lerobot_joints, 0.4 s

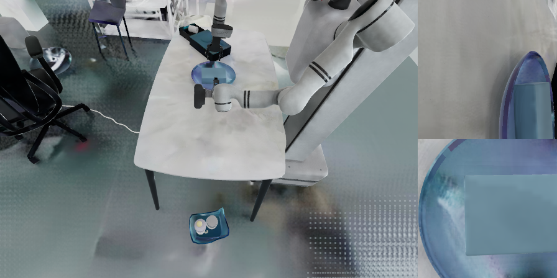R joints 71 76 -155 -61 -83 -64 118, 417 -214 83, 8 2 -100, 99 13 8, 63. L joints -36 -109 89 47 93 72 -174, 388 32 72, 13 -82 -56, 3 -56 83, 64. Camera 352 754 700, 4 -55 -83, -99 -11 2
{"right_j1.pos": 70.8, "right_j2.pos": 76.2, "right_j3.pos": -155.5, "right_j4.pos": -60.5, "right_j5.pos": -82.9, "right_j6.pos": -63.6, "right_j7.pos": 118.3, "right_grip.pos": 99, "left_j1.pos": -35.9, "left_j2.pos": -109.0, "left_j3.pos": 88.7, "left_j4.pos": 46.6, "left_j5.pos": 92.8, "left_j6.pos": 71.7, "left_j7.pos": -174.0, "left_grip.pos": 100}

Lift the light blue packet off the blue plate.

{"right_j1.pos": 70.8, "right_j2.pos": 76.2, "right_j3.pos": -155.5, "right_j4.pos": -60.5, "right_j5.pos": -82.9, "right_j6.pos": -63.6, "right_j7.pos": 118.3, "right_grip.pos": 100, "left_j1.pos": -36.6, "left_j2.pos": -109.5, "left_j3.pos": 88.8, "left_j4.pos": 45.6, "left_j5.pos": 92.5, "left_j6.pos": 71.3, "left_j7.pos": -173.8, "left_grip.pos": 100}
